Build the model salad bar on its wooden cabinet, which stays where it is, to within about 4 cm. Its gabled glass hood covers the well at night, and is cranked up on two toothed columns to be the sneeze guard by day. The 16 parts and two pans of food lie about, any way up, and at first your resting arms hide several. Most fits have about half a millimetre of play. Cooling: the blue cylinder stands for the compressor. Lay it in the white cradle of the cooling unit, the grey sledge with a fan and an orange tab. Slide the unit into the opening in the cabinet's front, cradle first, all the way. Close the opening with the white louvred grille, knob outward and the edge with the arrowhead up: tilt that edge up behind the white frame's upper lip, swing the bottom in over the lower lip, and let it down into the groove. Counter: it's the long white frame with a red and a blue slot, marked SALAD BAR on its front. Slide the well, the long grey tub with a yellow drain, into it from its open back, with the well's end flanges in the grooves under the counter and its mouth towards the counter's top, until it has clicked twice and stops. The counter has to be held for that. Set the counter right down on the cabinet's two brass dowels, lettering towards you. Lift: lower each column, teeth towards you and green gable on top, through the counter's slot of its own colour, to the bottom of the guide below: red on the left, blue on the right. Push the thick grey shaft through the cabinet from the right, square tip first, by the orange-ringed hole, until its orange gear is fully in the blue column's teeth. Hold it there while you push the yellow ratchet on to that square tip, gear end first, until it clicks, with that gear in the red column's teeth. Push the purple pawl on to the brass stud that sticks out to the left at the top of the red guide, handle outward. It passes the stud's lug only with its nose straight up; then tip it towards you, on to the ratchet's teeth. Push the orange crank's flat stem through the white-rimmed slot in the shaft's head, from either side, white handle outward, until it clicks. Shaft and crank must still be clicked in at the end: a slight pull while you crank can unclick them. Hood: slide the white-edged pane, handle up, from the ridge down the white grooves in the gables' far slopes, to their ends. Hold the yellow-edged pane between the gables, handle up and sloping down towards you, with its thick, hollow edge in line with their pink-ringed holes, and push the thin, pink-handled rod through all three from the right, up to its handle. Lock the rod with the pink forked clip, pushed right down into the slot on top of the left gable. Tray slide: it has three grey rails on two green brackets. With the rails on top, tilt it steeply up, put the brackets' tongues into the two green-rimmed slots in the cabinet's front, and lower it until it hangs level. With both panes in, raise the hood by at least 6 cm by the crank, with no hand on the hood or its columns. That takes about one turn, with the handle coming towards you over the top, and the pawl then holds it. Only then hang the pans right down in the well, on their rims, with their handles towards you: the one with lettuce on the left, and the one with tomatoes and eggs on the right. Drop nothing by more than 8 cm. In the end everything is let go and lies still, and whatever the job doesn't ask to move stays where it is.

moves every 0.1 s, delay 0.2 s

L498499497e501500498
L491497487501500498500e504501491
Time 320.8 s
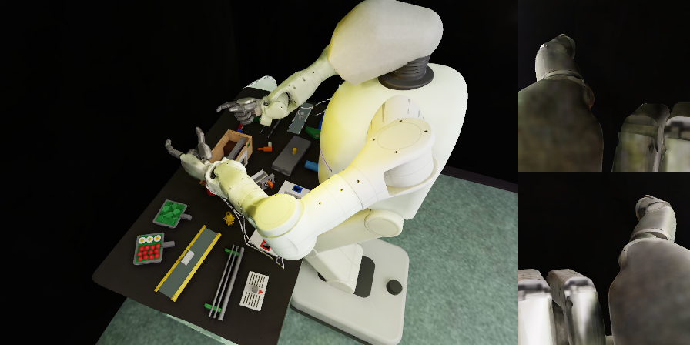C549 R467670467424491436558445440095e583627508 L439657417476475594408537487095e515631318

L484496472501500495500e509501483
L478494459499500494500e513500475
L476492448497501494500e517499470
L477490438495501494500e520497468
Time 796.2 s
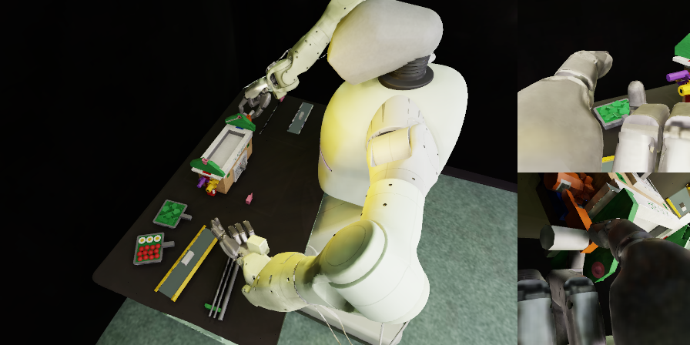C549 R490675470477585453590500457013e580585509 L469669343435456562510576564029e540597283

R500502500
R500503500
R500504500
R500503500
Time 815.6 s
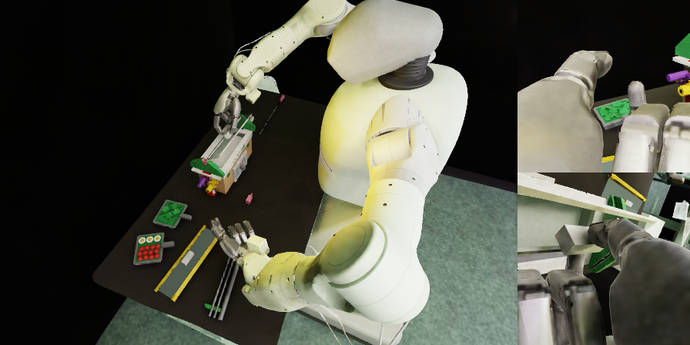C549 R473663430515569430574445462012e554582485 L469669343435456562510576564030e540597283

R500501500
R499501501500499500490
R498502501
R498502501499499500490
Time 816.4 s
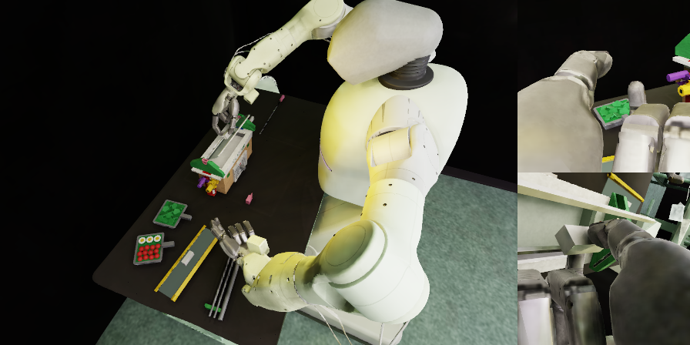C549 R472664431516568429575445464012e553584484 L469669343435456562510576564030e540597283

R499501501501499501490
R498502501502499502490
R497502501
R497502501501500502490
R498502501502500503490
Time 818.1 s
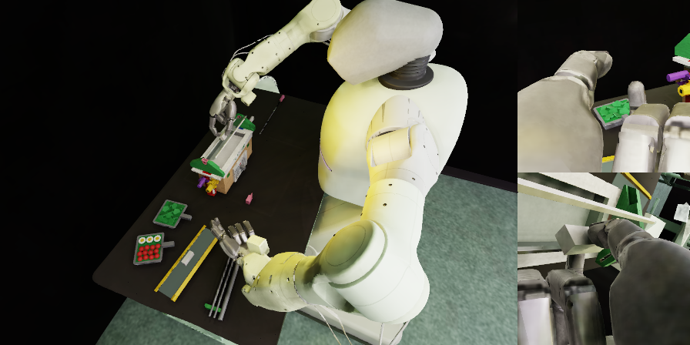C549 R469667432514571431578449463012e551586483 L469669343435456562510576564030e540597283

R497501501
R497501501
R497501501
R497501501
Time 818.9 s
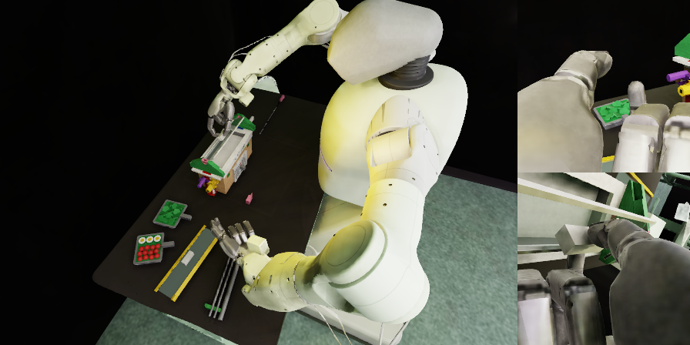C549 R467668433514571431578449464012e550588482 L469669343435456562510576564030e540597283

R496502502
R500500500
R500500500500500500490
hold
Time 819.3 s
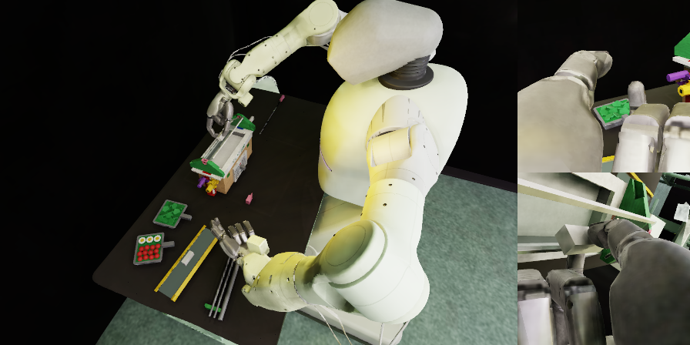C549 R466668433515571431578449464012e550589481 L469669343435456562510576564030e540597283

hold
hold
R499501501
R498502501500501501490
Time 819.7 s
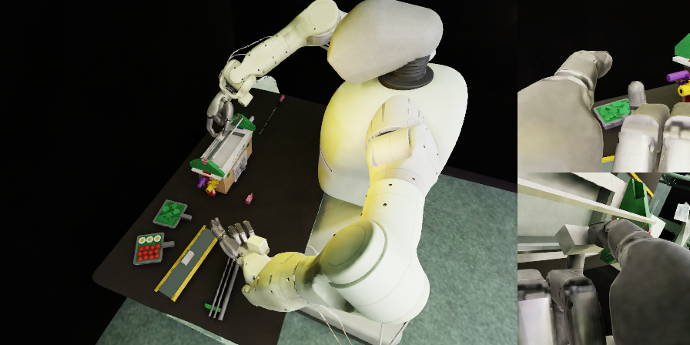C549 R466669433515571431578448464012e550589481 L469669343435456562510576564030e540597283

R497502501
R500500500500500500490
R500500500
hold
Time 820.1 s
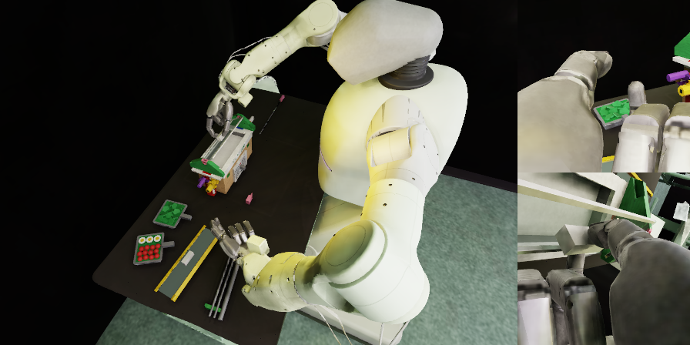C549 R466669433514570430578449464012e550589481 L469669343435456562510576564030e540597283

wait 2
R499501501
R498502501
R497502502501501501490
R500500500500500500490
hold
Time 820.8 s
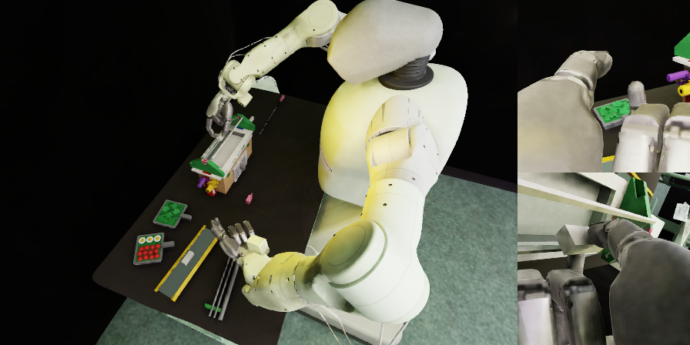C549 R465669433515570430578448464012e549590481 L469669343435456562510576564030e540597283

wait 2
R499501501
R498502501501501501490
R497502501
R500500500500500500490
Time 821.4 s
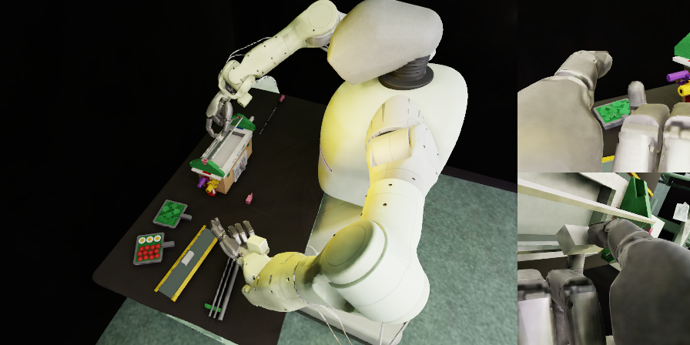C549 R465669433515570430578448464012e549590481 L469669343435456562510576564030e540597283

hold
R498502500
R498502500
hold
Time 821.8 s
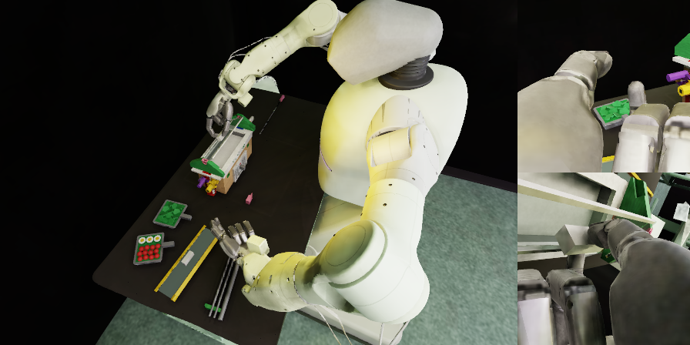C549 R465669433515570430578448464012e550589481 L469669343435456562510576564030e540597283

hold
hold
R501500500500501499491
R502499501499501497491
hold
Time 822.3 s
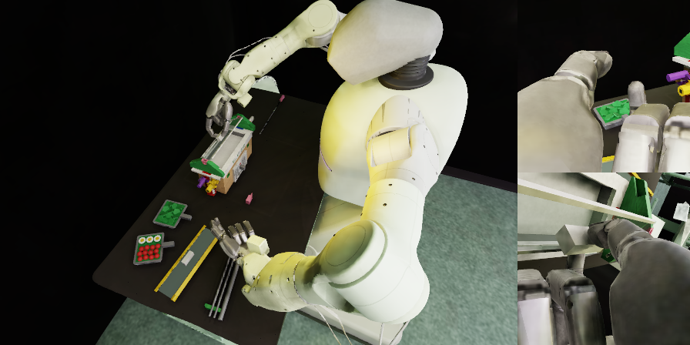C549 R465669433515570430578448464012e549590481 L469669343435456562510576564030e540597283

hold
hold
hold
R499501500
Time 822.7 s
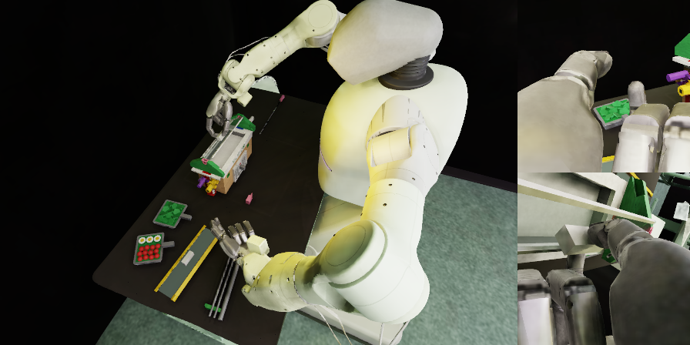C549 R466669434516569430576446464012e549590481 L469669343435456562510576564030e540597283

R498502501
R497502501
R497502501
R498502500
R499502500
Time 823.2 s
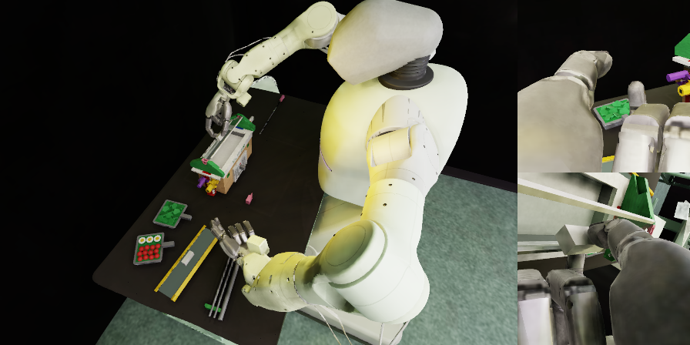C549 R465669434516569430576446464012e549591480 L469669343435456562510576564030e540597283

R498501501
R498502501
R498502501
R498502501
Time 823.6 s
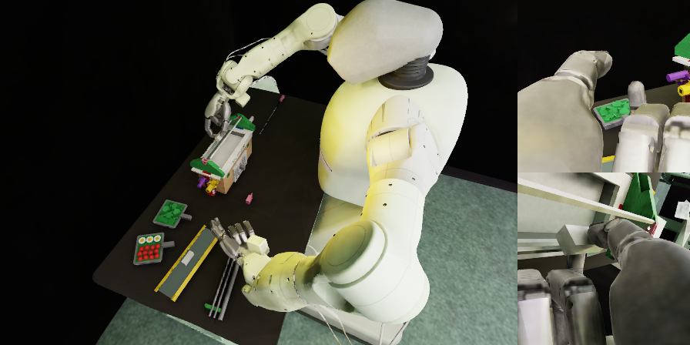C549 R464670434516569430576446464012e548592479 L469669343435456562510576564030e540597283

R497502501
R498502500
R498502500
R498502501
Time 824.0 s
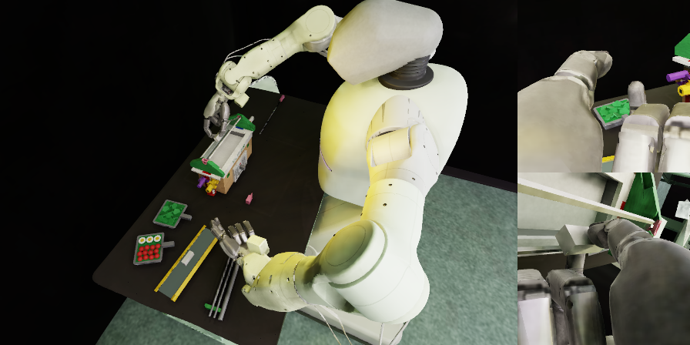C549 R463671435516569430576446464012e548593479 L469669343435456562510576564030e540597283

R498502501
R498502501
R498502501
R498501500e500507502
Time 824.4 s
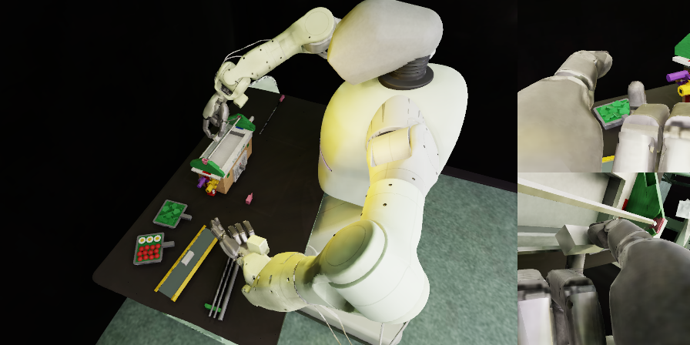C549 R462672435516569430576446464012e547594478 L469669343435456562510576564030e540597283

R498501500e500507502
R498502502
R498502501
R498502500
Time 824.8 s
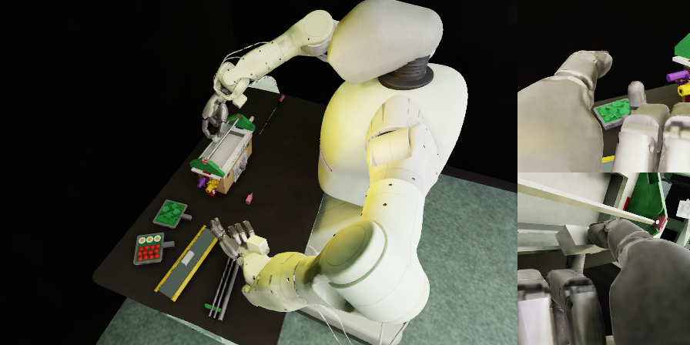C549 R461672436516569430576446464012e547596478 L469669343435456562510576564030e540597283

R497502501
R498502501
R498502500
R498502500
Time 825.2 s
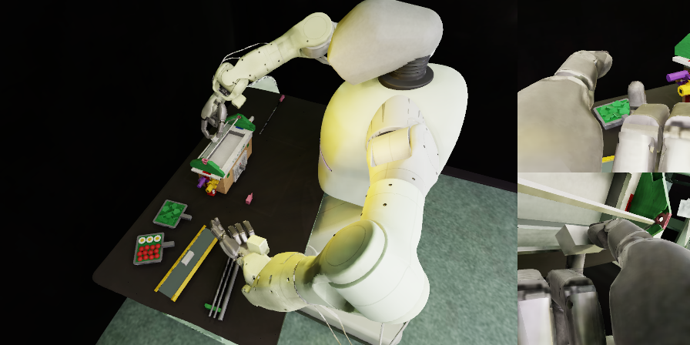C549 R460673436516569430576446464012e546598477 L469669343435456562510576564030e540597283

R498502501
R498502501
R497502502
R500500500
